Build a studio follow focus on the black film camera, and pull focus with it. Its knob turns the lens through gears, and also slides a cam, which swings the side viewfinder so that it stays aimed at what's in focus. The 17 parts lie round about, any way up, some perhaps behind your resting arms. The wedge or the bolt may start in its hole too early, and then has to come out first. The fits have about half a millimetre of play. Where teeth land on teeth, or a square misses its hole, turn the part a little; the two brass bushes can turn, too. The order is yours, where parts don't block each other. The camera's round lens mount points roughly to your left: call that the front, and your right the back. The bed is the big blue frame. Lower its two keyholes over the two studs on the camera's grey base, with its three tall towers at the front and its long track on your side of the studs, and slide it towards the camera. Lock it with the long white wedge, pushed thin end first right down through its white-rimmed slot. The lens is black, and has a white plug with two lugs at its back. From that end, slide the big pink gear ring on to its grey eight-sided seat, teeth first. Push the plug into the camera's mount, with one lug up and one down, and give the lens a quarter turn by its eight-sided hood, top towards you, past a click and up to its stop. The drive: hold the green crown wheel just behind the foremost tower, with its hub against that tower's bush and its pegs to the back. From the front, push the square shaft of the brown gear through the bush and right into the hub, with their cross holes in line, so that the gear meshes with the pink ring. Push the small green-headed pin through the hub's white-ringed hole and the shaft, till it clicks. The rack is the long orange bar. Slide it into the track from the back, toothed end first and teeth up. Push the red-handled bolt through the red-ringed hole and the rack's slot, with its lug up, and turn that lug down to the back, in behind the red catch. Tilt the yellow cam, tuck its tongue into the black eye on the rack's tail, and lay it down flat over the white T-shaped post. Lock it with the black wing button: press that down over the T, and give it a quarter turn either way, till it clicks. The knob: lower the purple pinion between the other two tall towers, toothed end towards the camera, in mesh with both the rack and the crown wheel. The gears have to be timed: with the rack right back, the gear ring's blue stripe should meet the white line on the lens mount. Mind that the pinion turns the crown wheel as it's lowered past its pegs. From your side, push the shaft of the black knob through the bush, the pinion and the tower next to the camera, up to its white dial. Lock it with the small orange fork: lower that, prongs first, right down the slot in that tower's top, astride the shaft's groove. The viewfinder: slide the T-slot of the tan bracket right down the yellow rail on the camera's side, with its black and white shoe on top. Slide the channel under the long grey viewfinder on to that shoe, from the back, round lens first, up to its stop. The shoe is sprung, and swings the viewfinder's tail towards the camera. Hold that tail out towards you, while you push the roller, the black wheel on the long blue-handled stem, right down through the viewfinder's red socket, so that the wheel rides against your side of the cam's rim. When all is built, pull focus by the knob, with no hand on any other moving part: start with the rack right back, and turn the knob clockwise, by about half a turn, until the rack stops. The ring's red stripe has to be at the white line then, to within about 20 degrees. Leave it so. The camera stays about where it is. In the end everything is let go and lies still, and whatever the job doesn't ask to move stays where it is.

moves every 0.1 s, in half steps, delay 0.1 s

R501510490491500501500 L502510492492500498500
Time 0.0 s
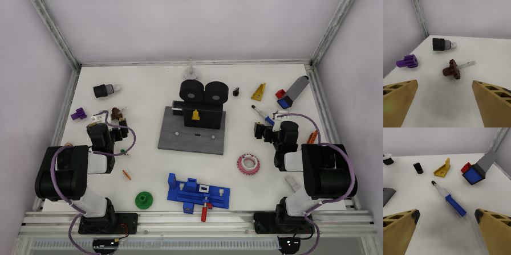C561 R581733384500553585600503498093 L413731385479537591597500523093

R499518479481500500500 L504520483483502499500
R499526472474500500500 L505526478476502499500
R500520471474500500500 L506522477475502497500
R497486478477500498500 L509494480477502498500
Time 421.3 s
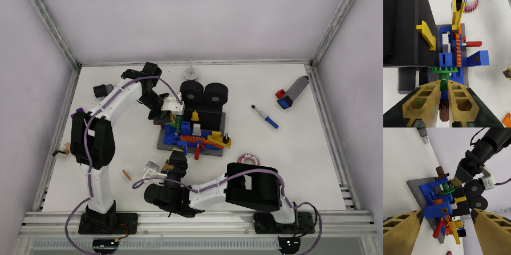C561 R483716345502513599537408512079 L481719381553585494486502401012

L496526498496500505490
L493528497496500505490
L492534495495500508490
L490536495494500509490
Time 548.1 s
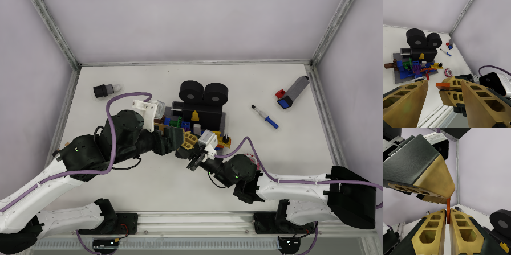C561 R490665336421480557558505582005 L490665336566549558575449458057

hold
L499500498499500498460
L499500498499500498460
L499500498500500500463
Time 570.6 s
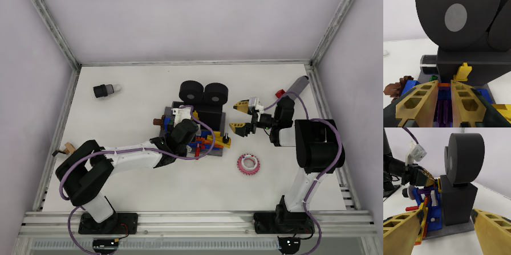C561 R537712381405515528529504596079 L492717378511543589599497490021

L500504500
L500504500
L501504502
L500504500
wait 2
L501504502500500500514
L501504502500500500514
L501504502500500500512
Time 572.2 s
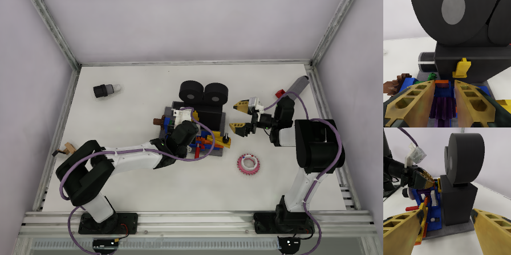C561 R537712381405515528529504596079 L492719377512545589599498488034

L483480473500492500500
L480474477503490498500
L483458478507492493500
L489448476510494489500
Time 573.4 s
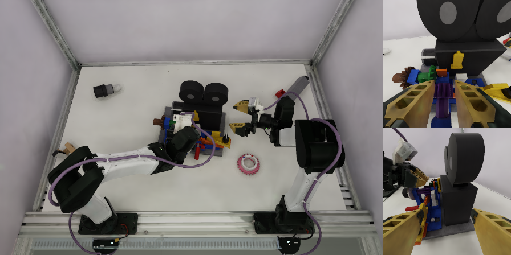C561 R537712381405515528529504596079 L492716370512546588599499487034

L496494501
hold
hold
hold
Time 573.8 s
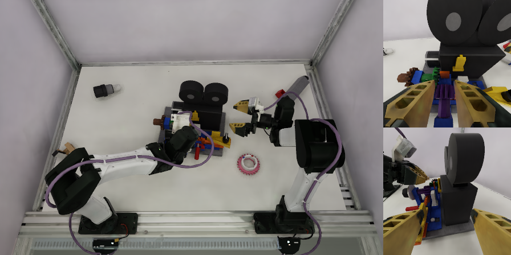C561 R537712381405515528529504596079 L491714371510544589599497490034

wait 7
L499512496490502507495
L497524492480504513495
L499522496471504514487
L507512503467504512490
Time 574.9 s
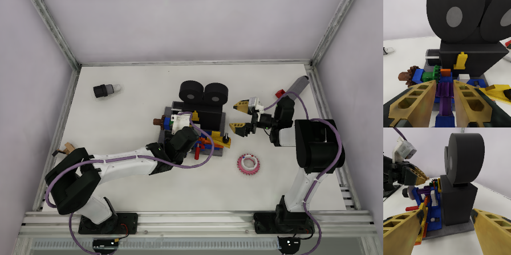C561 R537712381405515528529504596079 L490716370509547588599500490027

L509504506466504510485
L500514507463502512490
L491522501459502514486
L489520498458502516491
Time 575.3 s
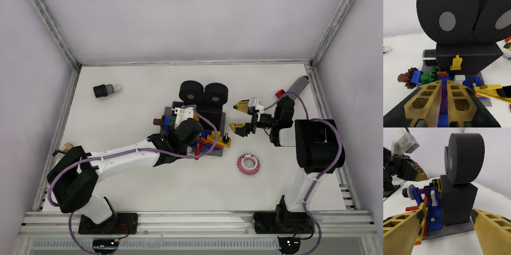C561 R537712381405515528529504596079 L492713370510556582599501488005

L494516506460504512500
L501514516463504510500
L501522531468502506500
L501528538474500505500
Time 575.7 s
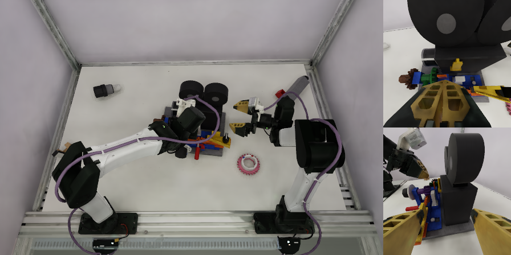C561 R537712381405515528529504596079 L493711373508566575599502487000

L499528527479502504500
L497532514483502504500
L496534505486504504500
L496536501485504507500
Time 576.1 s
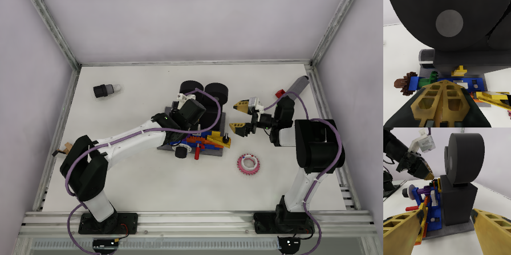C561 R537712381405515528529504596079 L493714376507570571599501489000

L493542500484502508500
L492540498485502507500
L491538497485502507500
L487538494485502507500
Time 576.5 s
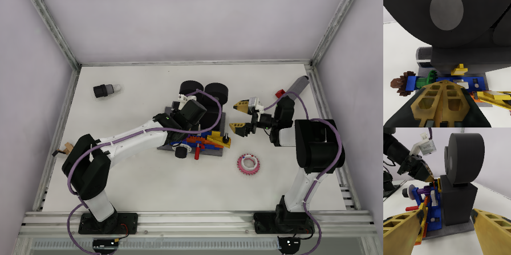C561 R537712381405515528529504596079 L493716376507571570599502488000

L486542493484502508500
L485546491483504511500
L485546491483502511500
L485546491483502511500
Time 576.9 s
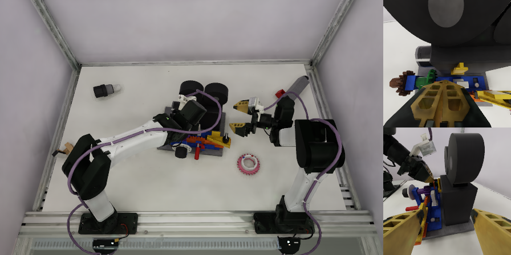C561 R537712381405515528529504596079 L493716376507572569599502488000

L485544491483502511500
L483540492485502510500
L485540491485502510500
L486540493485502510500
L486538493485502510500
L486538493485502510500
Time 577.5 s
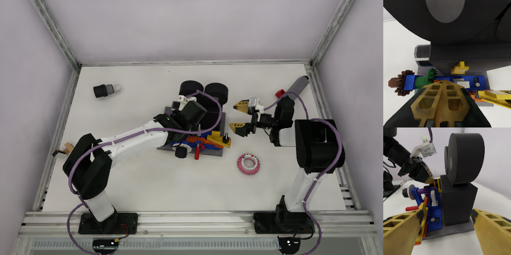C561 R537712381405515528529504596079 L493717376507572569599502488000

L486536493485502510500
L484534494487502509500
L485532495487502509500
L485532495487502509500
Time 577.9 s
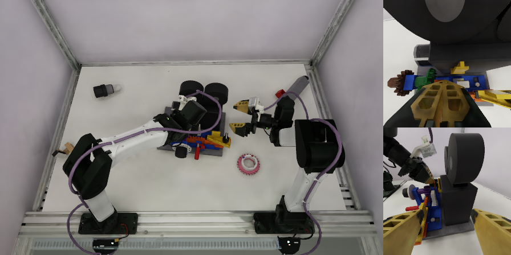C561 R537712381405515528529504596079 L493717376507573568599502488000

L487532494488502510500
L487532494489500509500
L487532494489500509500
L487532494489500509500
L487532494488502510500
L486534493488500510500
L487532494489500509500
L485526495489500509500
L485520495489500509500
L487506499493500507500
L491490504494500506500
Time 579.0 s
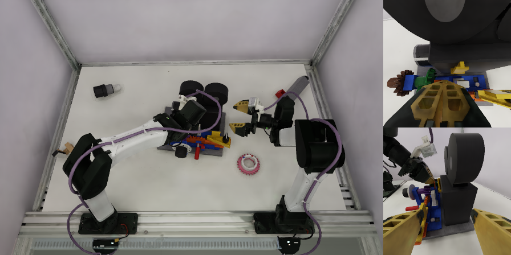C561 R537712381405515528529504596079 L493717376507573568599502487000

L493484507498500504500
L497476509501498502500
L502474511
L503472512
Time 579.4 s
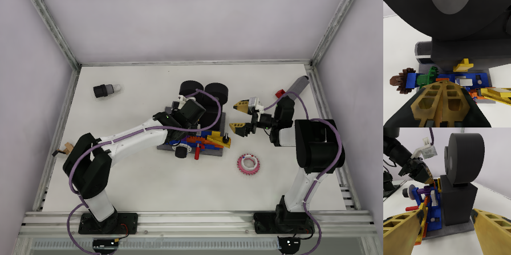C561 R537712381405515528529504596079 L491718375506575565599504487000

L506472513
L506472513505500497500
L507470515505500497500
L507470515507500496500
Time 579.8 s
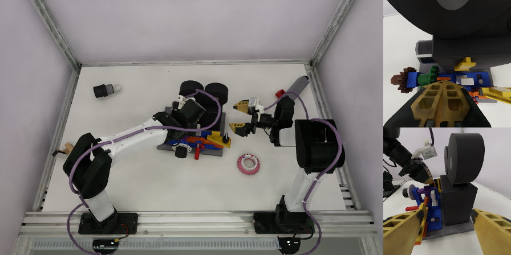C561 R537712381405515528529504596079 L491718375505576565599504488000

L509474511507500496500
L506482506
L505486504
L504488502
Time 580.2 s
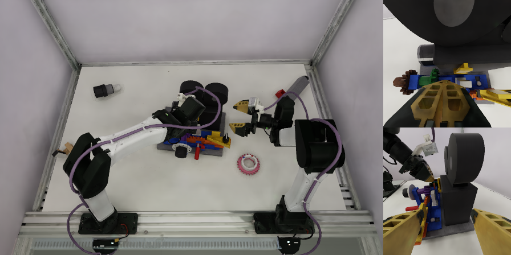C561 R537712381405515528529504596079 L491716376505575566599503488000

L503492501
L500494500
L500494500
L500494500
L501494502
L501494502
L500494500
L498494501
L499496503
L499496503
L500496500
L486492497498496497514
L471488492495492492509
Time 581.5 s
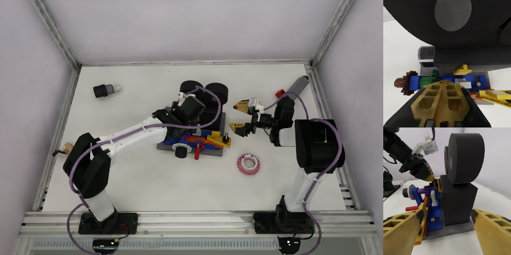C561 R537712381405515528529504596079 L492715376505574566599504488001

L445476488494486487524
L421472485492480484516
L411484477486478483510
L413496468484478482519
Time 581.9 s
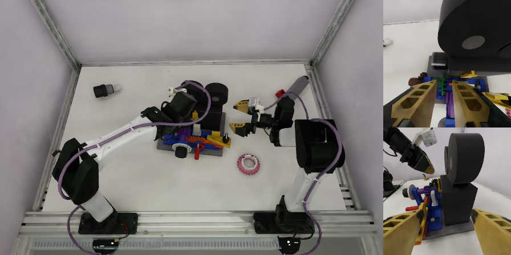C561 R537712381405515528529504596079 L484707378506571570600497495026

L417506461481478481518
L417508456481478481509
L440516463481484486500
L439516458483484485511
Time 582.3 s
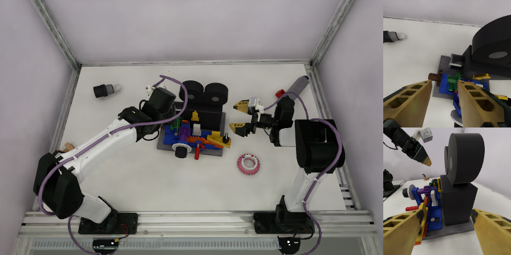C561 R537712381405515528529504596079 L472702375504571570599489506044

L436520453482482483511
L422518446481478479506
L443516456484482482500
L446514464491486482500
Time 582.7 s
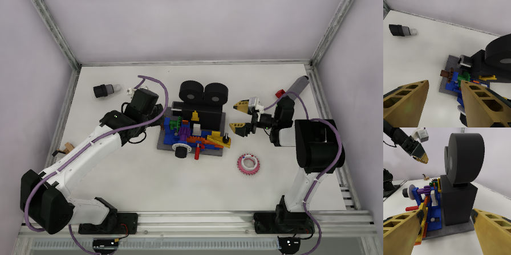C561 R537712381405515528529504596079 L461698371502571570597481517055

L440518470494488483500
L438522474495488484500
L437526488497488488500
L442542499497490492500
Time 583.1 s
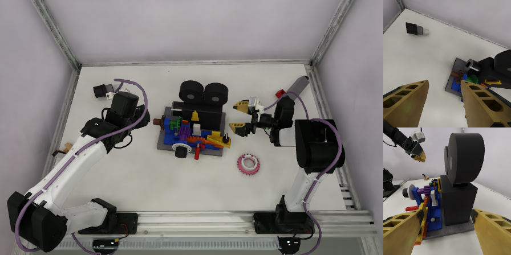C561 R537712381405515528529504596079 L449697368499569572593475526055

L435558506495490496500
L459546507496496498500
L462538508499498496500
L458536508502498496500
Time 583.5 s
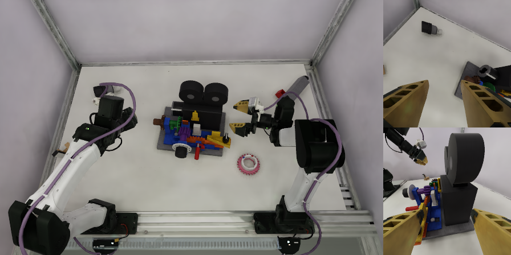C561 R537712381405515528529504596079 L438702369491570570590476535055

L437548505502494499500
L456540502501498497500
L460538500501498497500
L456538498503498498500
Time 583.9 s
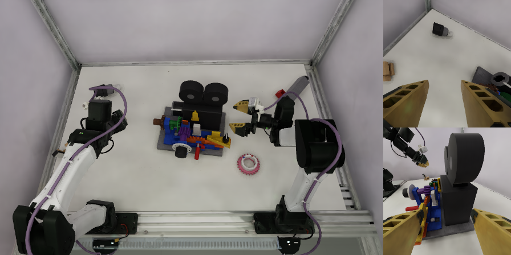C561 R537712381405515528529504596079 L427707369484570570588478542055

L439546494503494498500
L456540495
L461536495503498498500
L458536491504498499500
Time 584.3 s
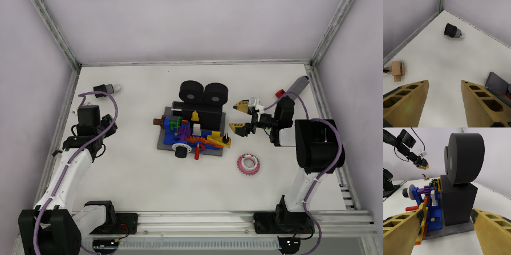C561 R537712381405515528529504596079 L416713367477569568585480549055

L442544485504494499500
L458536487
L461534485504498499500
L460534483506498501500
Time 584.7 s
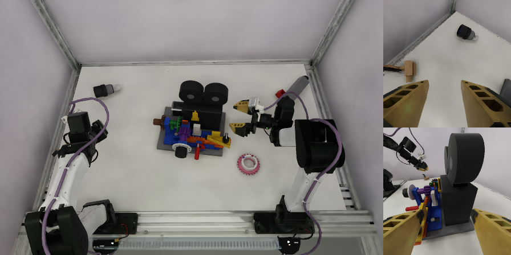C561 R537712381405515528529504596079 L406718364470569566581482556055

L447542473506494501500
L461536480
L466536477504498499500
L470534476504500499500
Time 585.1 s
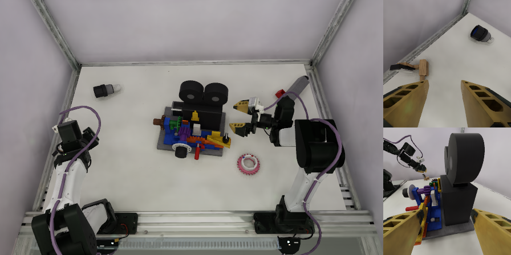C561 R537712381405515528529504596079 L396723358463568564577484562055

L467538467504496499500
L471536471502498499500
L486526485
L493524490504504495500
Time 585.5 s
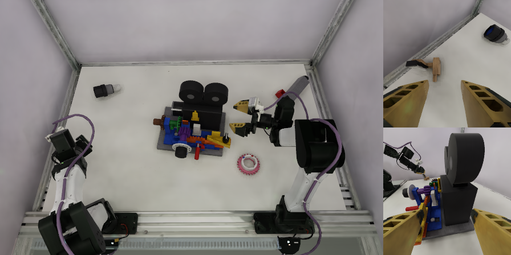C561 R537712381405515528529504596079 L388727352457567560572486567055

L500526488503502493500
L502530484500500493500
L506528487500502493500
L504524488503502493500
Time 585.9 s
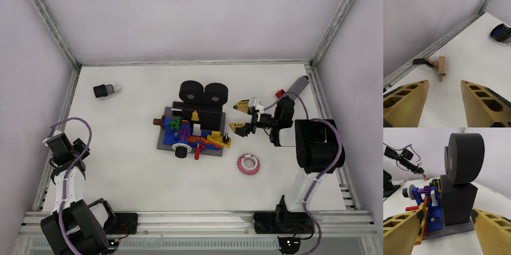C561 R537712381405515528529504596079 L386729350455567559571487570055

L504524488503502493500
L505524490503502493500
L506522491501502494500
L508520495503504493500
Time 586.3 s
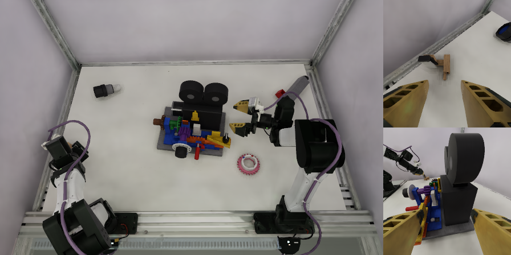C561 R537712381405515528529504596079 L385731347453568557568487572055

L508518497503504493500
L509516499503506493500
L513514501503506493500
L514516503503506493500
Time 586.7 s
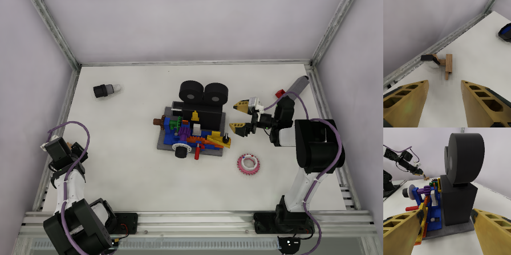C561 R537712381405515528529504596079 L384731346453568556568487573055

L514516503503506493500
L513514501503506493500
L508508502501504494500
L504504502
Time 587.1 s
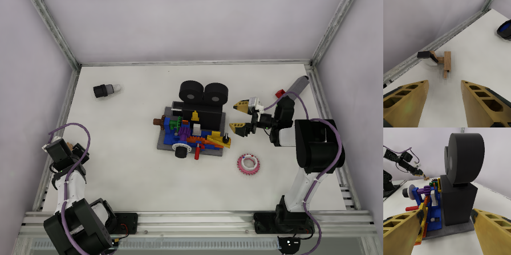C561 R537712381405515528529504596079 L385733347455568558569485571055

hold
hold
hold
hold
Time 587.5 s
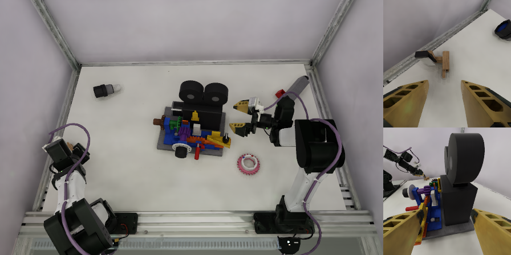C561 R537712381405515528529504596079 L386733347457568559569484570055

L488496518508500505493
L478488536514500507493
L474508541510500505484
L476526537506500501487
L480532532503500501493
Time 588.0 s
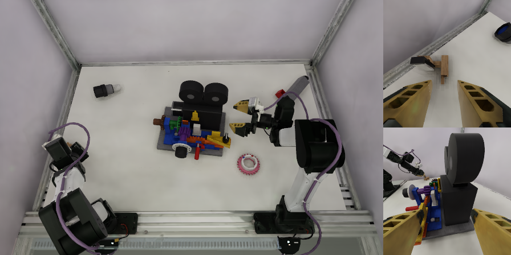C561 R537712381405515528529504596079 L383735351456567560570483570040

L481524529503498501500
L483514525
L484510523
L488506518504498502500
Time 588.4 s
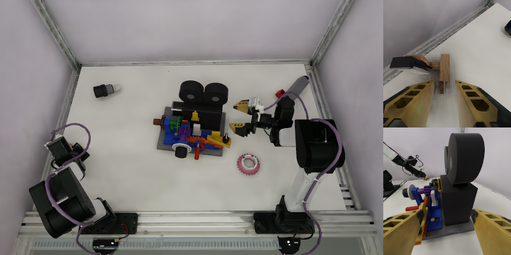C561 R537712381405515528529504596079 L382742354457569559569483570036

L492506513502498499500
L494502509
L494498509
L494492509
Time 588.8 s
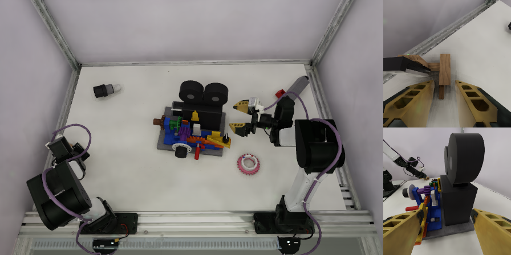C561 R537712381405515528529504596079 L381744354458569558569484570036

L494492509
L494492509
L494492509
L494492509503498501464
L494490509503498501464
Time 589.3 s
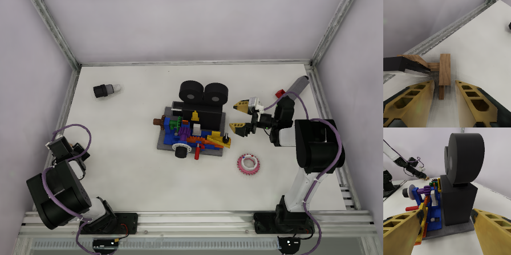C561 R537712381405515528529504596079 L381744354458569558569484570027

L494490506503498501484
L496492505503500501484
L498496501501500502484
L505500490493500497490
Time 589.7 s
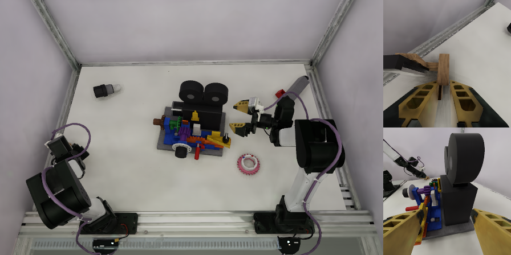C561 R537712381405515528529504596079 L380743355457569559569483570017

L513502480487500492490
L511474483488500493490
L508448487493500497490
L502436499501500502490
L499442503504500502490
